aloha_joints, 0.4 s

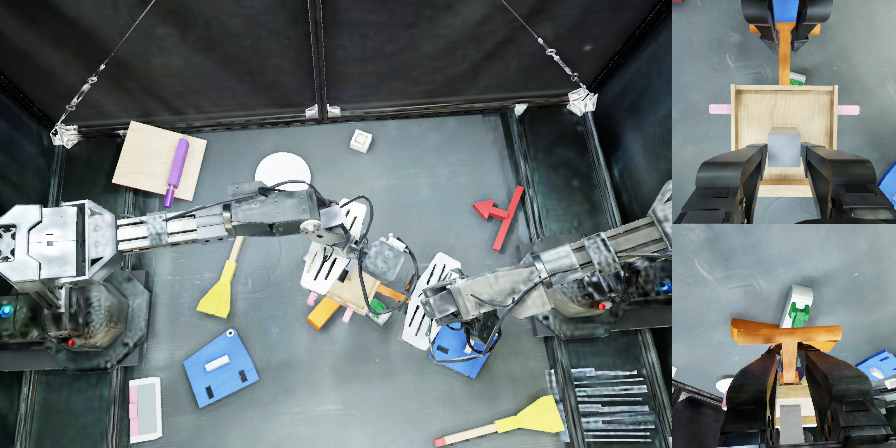R joints 12 -8 31 -14 56 -130, -22 -124 133, 15 22 -96, -87 50 -2, 13. L joints 7 18 -14 -9 71 37, 34 -25 186, -13 -25 -96, -87 48 0, 28. Camera -160 -4 981, 32 -1 -95, -7 -100 -1
[0.130, 0.319, -0.247, -0.158, 1.243, 0.638, 0.41, 0.203, -0.140, 0.535, -0.252, 0.977, -2.274, 0.18]

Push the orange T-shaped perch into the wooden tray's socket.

[0.131, 0.328, -0.247, -0.161, 1.245, 0.638, 0.00, 0.182, -0.121, 0.510, -0.246, 0.972, -2.298, 0.00]
